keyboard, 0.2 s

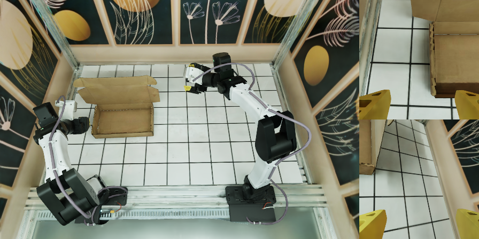R 36 725 606, -76 46 45, 16 -55 82, 65. L -427 804 438, -3 77 64, 100 0 4, 59. Camera 963, 0 87 49, 100 0 0

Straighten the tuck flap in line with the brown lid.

R> a21 w6 k5 q4 j4 z2
